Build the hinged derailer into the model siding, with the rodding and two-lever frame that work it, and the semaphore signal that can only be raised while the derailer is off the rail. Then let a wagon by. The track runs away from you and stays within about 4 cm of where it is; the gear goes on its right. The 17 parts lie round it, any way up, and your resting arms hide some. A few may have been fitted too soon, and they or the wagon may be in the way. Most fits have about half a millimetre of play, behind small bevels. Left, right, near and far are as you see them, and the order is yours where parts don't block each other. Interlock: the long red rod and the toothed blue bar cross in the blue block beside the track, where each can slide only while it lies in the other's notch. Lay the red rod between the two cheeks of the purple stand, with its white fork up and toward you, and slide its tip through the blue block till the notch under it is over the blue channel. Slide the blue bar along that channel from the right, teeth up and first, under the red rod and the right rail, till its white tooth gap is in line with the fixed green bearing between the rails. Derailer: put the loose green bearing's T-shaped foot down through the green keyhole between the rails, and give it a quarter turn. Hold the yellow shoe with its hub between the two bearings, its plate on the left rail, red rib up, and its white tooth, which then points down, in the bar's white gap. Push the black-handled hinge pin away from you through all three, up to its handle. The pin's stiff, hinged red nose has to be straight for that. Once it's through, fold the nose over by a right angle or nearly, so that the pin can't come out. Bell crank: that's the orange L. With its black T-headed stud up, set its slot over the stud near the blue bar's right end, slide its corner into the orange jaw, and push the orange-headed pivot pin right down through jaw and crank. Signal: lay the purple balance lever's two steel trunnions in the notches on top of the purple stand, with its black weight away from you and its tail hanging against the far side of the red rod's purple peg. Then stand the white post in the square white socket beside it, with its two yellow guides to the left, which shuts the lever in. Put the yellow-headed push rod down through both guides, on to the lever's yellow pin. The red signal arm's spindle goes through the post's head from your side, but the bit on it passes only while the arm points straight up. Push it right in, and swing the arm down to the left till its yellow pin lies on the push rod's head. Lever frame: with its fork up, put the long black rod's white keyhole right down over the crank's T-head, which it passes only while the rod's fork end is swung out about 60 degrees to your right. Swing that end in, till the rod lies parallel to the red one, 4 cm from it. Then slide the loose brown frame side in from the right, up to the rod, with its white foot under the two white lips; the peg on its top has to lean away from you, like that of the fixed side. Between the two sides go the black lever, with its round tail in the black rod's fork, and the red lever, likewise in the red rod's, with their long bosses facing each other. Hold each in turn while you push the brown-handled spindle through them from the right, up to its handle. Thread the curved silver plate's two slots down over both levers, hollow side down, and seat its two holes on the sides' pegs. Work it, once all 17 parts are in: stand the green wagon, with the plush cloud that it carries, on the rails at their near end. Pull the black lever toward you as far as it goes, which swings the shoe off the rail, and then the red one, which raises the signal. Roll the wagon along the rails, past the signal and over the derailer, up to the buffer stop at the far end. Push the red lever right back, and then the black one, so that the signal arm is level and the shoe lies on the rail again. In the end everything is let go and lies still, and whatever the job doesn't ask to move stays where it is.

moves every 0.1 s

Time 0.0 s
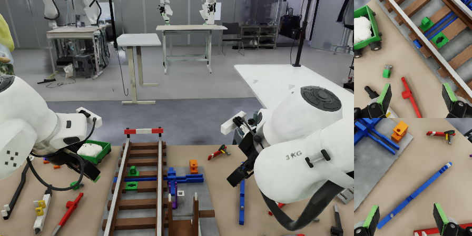C526 R541614395479585549577484561082e591505272 L435611394518587546584511447082e386503269

R505487498499505501500 L493484498499495499500
R511473496498510502500 L487469497499490498500
R517458493498514502500 L480452494498486499500
R518455491497517502500 L478450493497484499500
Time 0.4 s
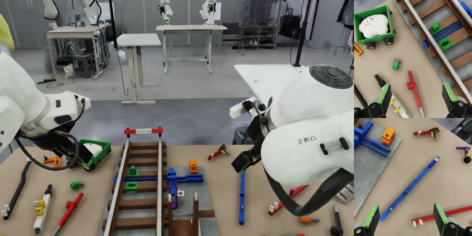C526 R546602393484585550587489548082e593506262 L429597393514587547592507461082e385505258

R518456491497517502500 L478450495497484498500
R517456492497517503500 L478450495498484498500
R518456492497517503500 L479451494498484498500
R518457492496517503500 L479450494497484498500
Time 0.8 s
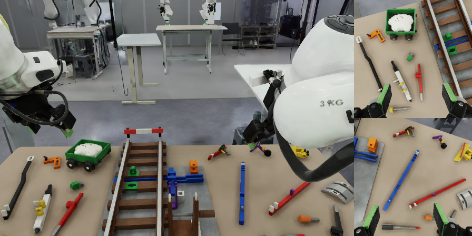C526 R554584390493587549597495524082e592509247 L420576391506588547599502484082e385508246

R517455493496517503500 L481455495497486498500
R517455493497516503500 L483461496498488499500
R512469494498511502500 L492481497499493500500
R506484496499506501500 L498495498
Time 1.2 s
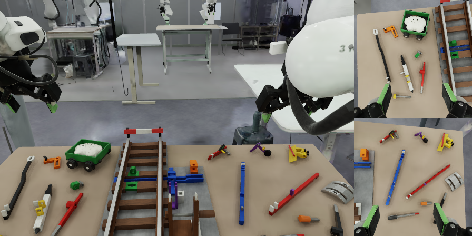C526 R560568388499588547600499505082e590512242 L414563389501589545600500498082e387509243

R502494498499504500500 L501503500
R503493499499503500500
R503491499499503500500
R503492499500503501500
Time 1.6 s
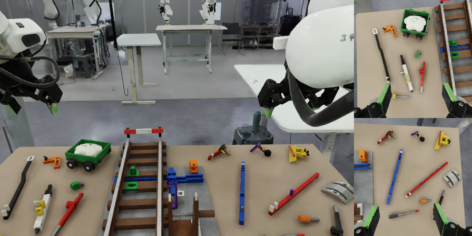C526 R561566387500589546600500501082e589512242 L414563390501589545600500498082e387509243

R503494498500503500500
R503493498500502500500
R502495498
R500498499
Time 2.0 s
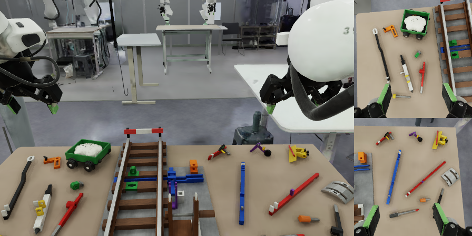C526 R562564387501589546600500499082e589512241 L414563390501589545600500498082e387509243

R500500499
hold
hold
R495504498498496500460
R491509495497491499460
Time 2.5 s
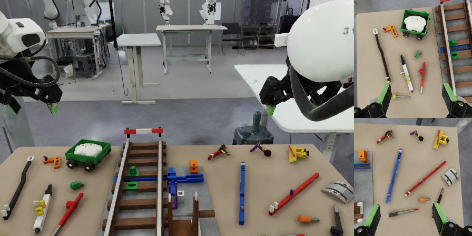C526 R561565386500590544600499503076e589512241 L414563390501589545600500498082e387509243

R485515493496486499460
R484517493496484499462
R483518493496482499470
R483518494496482499479
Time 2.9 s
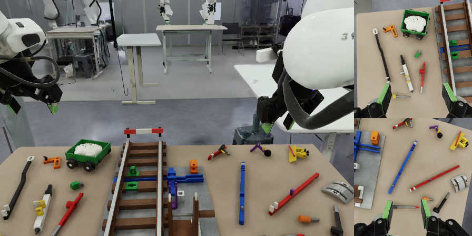C526 R554572383493592537596497527041e593511244 L414563390501589545600500498082e387509243

R483518493496483500487
R483517493497483501500
R483517493497482501500
R483518492498482501500
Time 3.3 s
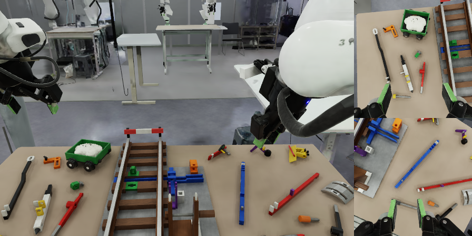C526 R547579379484594530586498552032e598509248 L414563390501589545600500498082e387509243

R482518493498482501500
R483517493498482502500
R483517493498482502500
R483517493499482503500
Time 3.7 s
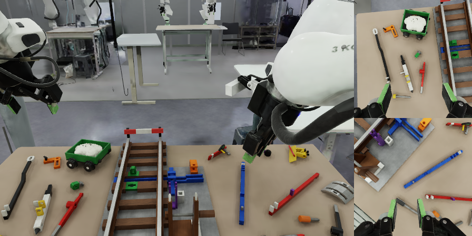C526 R540587376476595521568501573032e601508253 L414563390501589545600500498082e387509243

R483518493500483503500
R483518493500483503500
R483518493501482503500
R482517493501482504500
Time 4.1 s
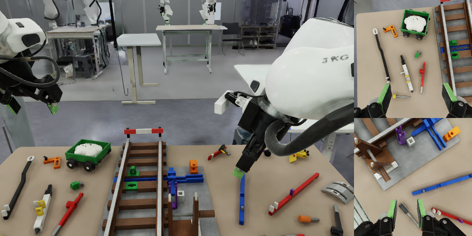C526 R533594372467593514546503589032e603507258 L414563390501589545600500498082e387509243

R483517493501483505500
R483517493501483505500
R483518493502483505500
R483517494502484505500
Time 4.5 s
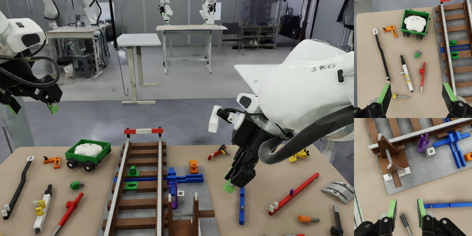C526 R526602369459591507522503598032e605506264 L414563390501589545600500498082e387509243

R489510496501490503500
R491508498501492503500
R491507497502491503500
R490510496501491504500
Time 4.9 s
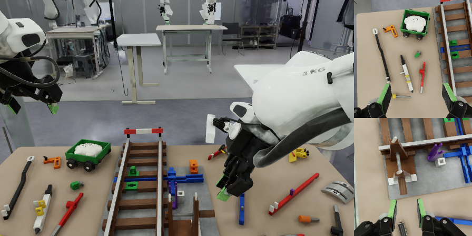C526 R522605367455589502508502600032e605506267 L414563390501589545600500498082e387509243

R493509498501493502500
R494505499501495502500
R495504499501496502500
R494505498501496503500
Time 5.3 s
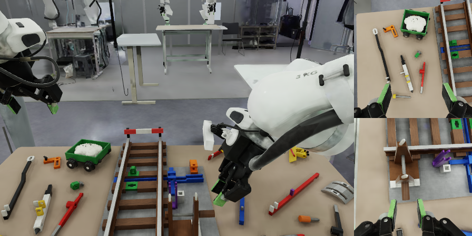C526 R519608366452588500500500600032e604506270 L414563390501589545600500498082e387509243

R495506498501495502500
R495506498501495502500
R496503500501497501500
R498501501
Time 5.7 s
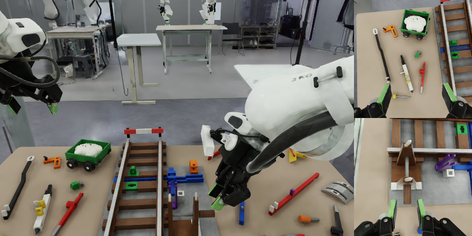C526 R518610365451587498494499600032e604506272 L414563390501589545600500498082e387509243

hold
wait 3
R495507501499500501500
R492513500
R492515501499500501500
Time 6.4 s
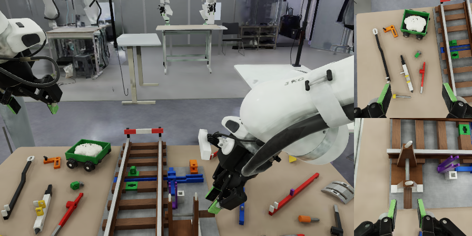C526 R516613365450587497495500600032e602505274 L414563390501589545600500498082e387509243

R493511501
R495507501
R495508501
R496508501
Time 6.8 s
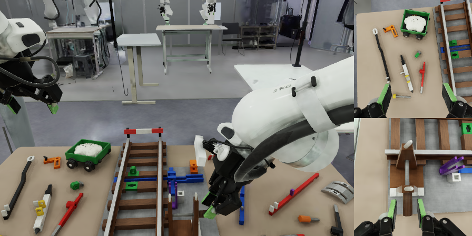C526 R514617365450586497495500600032e600505277 L414563390501589545600500498082e387509243

R497505501
R497504501
R496505500
R496506500
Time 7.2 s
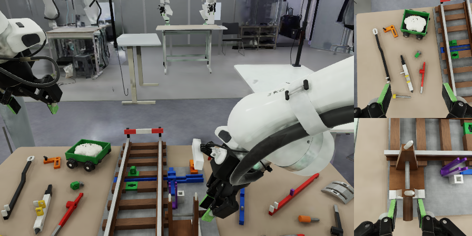C526 R513618365450586497495500600032e598505278 L414563390501589545600500498082e387509243

R498504501
hold
R500500501500500500468
R500500500500500500468
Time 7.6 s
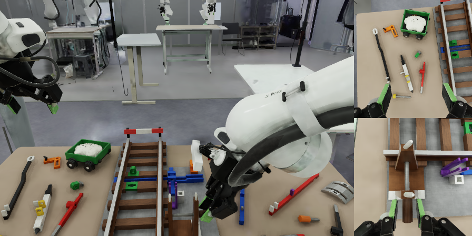C526 R512619365450586497495500600025e598505279 L414563390501589545600500498082e387509243

R500500500500500500470
R500500500500500500479
R500500500500500500484
R500500500500500500484
R502500501500500500484
R504500501
R507500501
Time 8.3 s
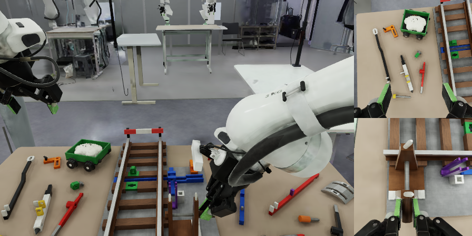C526 R513619365450586497495500600017e598505279 L414563390501589545600500498082e387509243

R509500501
R507500501
R503500501
hold
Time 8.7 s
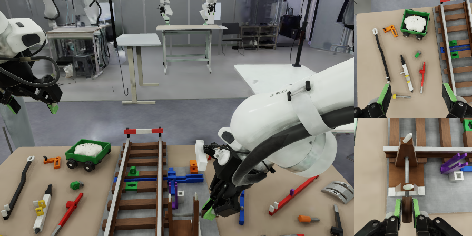C526 R514619365450586497495500600017e599505278 L414563390501589545600500498082e387509243

hold
R508500501
R516500501
R522500501
R521500501
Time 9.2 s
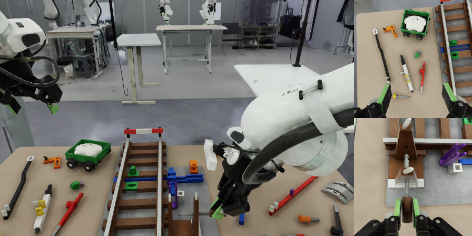C526 R520619366450586497495500600017e601505276 L414563390501589545600500498082e387509243

R518500501
R518500501
R519499501
R516499500
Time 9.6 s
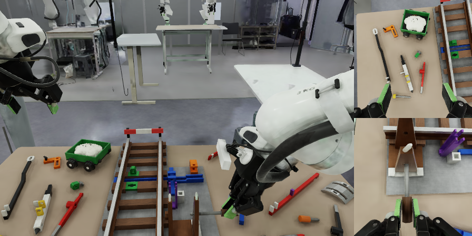C526 R527619366450586497495500600017e604505274 L414563390501589545600500498082e387509243

R512499500
R506499500
R505499500
R506500500
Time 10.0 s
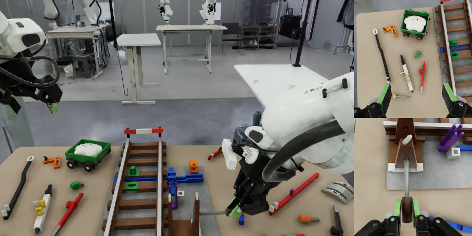C526 R530619366450586497495500600017e605506273 L414563390501589545600500498082e387509243

R509500500
R509499500
R508499499
R505499498
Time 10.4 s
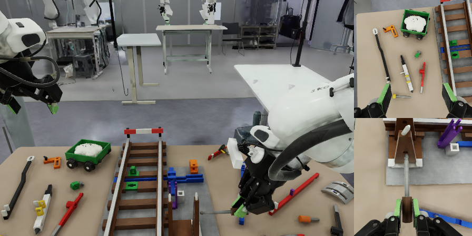C526 R533619367450586497495500600017e606506272 L414563390501589545600500498082e387509243

R503500499
R500500499
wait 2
R500487499
R500475499
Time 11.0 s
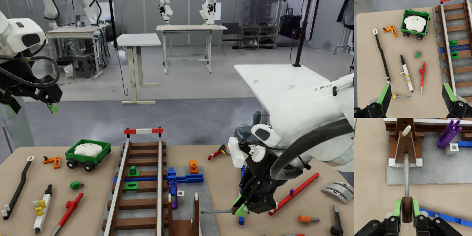C526 R533616367450586497495500600017e607506270 L414563390501589545600500498082e387509243

R501457499
R502451499
R506464508500502499490
R510481517499505498490
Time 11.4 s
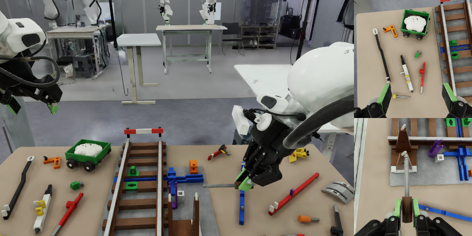C526 R535599369450586499497500600017e610508264 L414563390501589545600500498082e387509243

R514503525499507497490
R514510528499507498490
R515513529500508498490
R514512528499508499490
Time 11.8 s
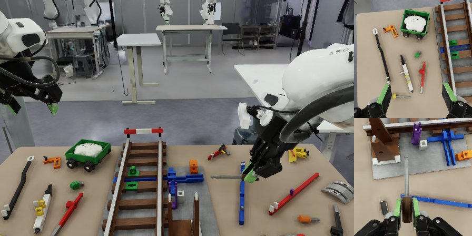C526 R541603380453588504509501600017e605506270 L414563390501589545600500498082e387509243

R513510527499507499490
R513511528500507499490
R514512529500508499490
R513512528500508499490
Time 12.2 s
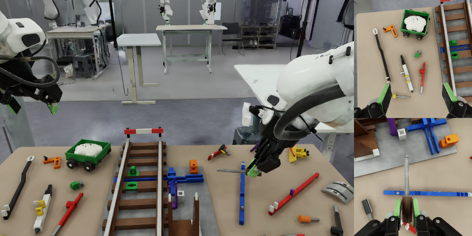C526 R547608392455589508520501598017e600505278 L414563390501589545600500498082e387509243

R514511528499507499490
R514511528500507499490
R514511528500508499490
R513511528500508499490
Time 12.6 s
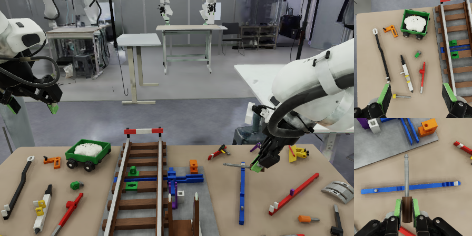C526 R553613403458590513531501595017e595506287 L414563390501589545600500498082e387509243

R513511528500507500490
R514511529500507500490
R514512529500508500490
R513511529500508500490
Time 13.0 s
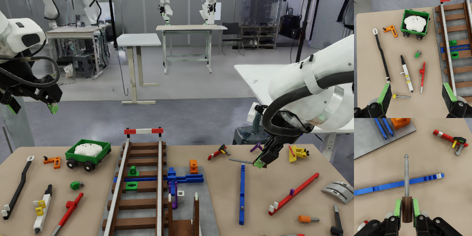C526 R559618415460590518542501591017e589508297 L414563390501589545600500498082e387509243

R513511529500508500490
R514511528500508500490
R514511528501508500490
R513511529501507500490
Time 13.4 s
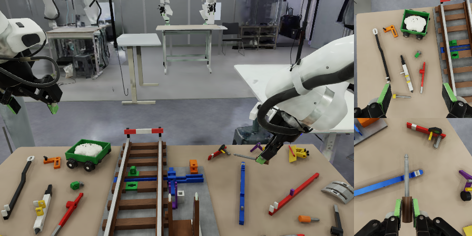C526 R565623426463590523553500585017e584511306 L414563390501589545600500498082e387509243

R514512529500507500490
R514512529500507501490
R507506517500505501490
R506505514501504501490
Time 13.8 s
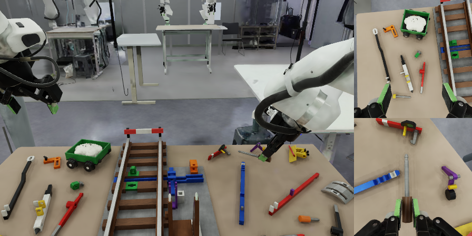C526 R570627436465590526560500580017e581516315 L414563390501589545600500498082e387509243

R506504514501504501490
R509508518500504500490
R505506512500503500490
R501502509
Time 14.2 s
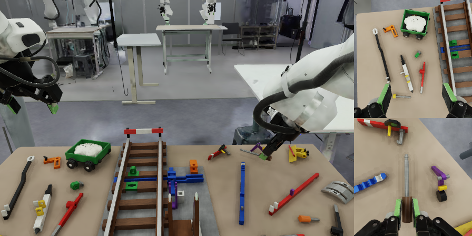C526 R572629441467590528564499577017e579518319 L414563390501589545600500498082e387509243

R503501507501502501490
R505504508500503501490
R504505508
R502503508500502500490
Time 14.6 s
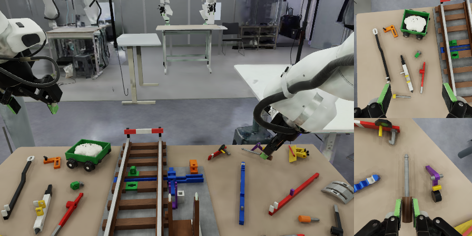C526 R574630444467590530566500575017e579520321 L414563390501589545600500498082e387509243

R502501507
R503502507500502501490
R502502505
R500502503
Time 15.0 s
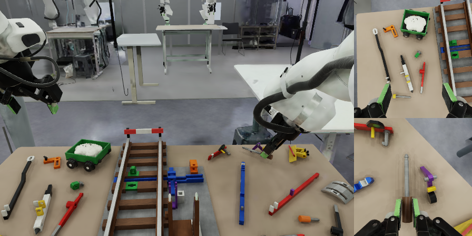C526 R575631446467590530568500573017e579521322 L414563390501589545600500498082e387509243

hold
hold
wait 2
R500504500
R500508500
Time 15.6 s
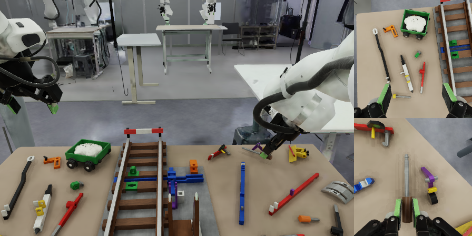C526 R575632446467589530568500574017e579521323 L414563390501589545600500498082e387509243

R500509500
R500508501
R500506501
R501505501
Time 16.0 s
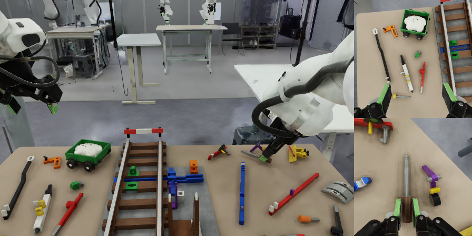C526 R575635446467589530568500574017e578522324 L414563390501589545600500498082e387509243

R500504501
R499504500
R500503500
hold
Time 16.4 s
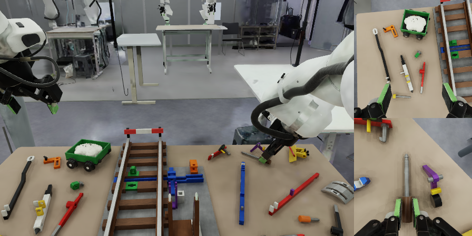C526 R575637446467589530568500573017e578523325 L414563390501589545600500498082e387509243

hold
hold
hold
R500500500501500500514
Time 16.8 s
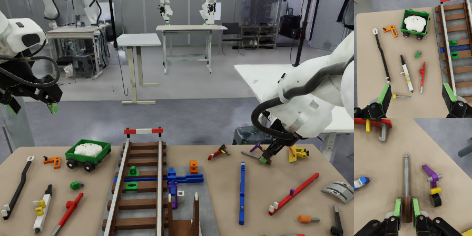C526 R575637446467589530568500574017e578523325 L414563390501589545600500498082e387509243

R500500500501500500514
R500500499500500500514
R500499499500500500507
R504489496
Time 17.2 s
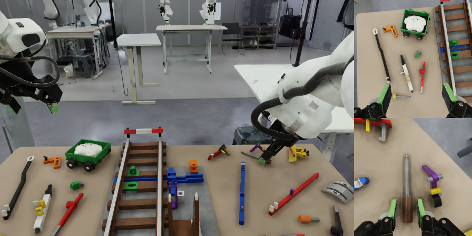C526 R575636446467589531568499574031e579522324 L414563390501589545600500498082e387509243

R508479492
R510473489
R509474488
R505488493
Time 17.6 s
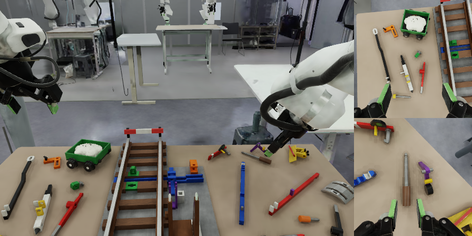C526 R578626443466589532568499574031e582518319 L414563390501589545600500498082e387509243

R502497497
R500503499
hold
hold
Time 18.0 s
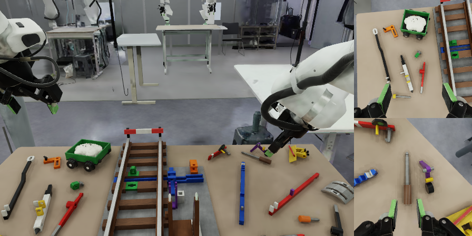C526 R578627443467589531568500574031e582517318 L414563390501589545600500498082e387509243

hold
hold
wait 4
R492496491498502500495
R484493483496505499495
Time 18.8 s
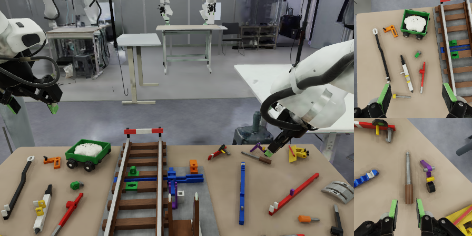C526 R576626441468590530570501572028e582516316 L414563390501589545600500498082e387509243

R478490476495506499500
R479490475495506498500
R481492475495506498500
R480490475496506498500
